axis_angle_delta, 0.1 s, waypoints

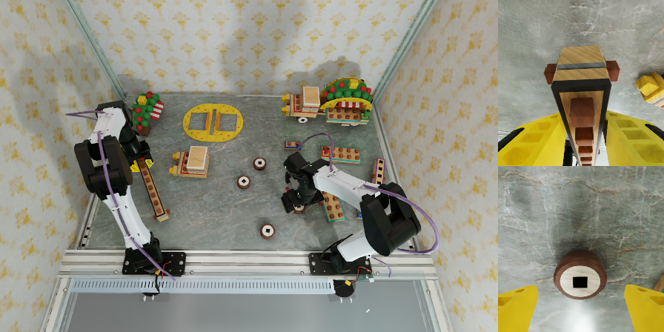R 197 -186 39, 1 0 -100, 34 -94 0, 78. L 325 380 82, -25 -13 -96, 45 -89 0, 31. Camera -165 3 954, 49 -1 -87, 0 -100 1

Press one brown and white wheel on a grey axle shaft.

right position: 0.0 0.2 -1.6; rotation: -0.16 0.81 -0.57 1.3; gripper: 7.8
left position: -0.1 0.0 0.0; rotation: -0.88 -0.10 -0.46 0.1; gripper: 0.0
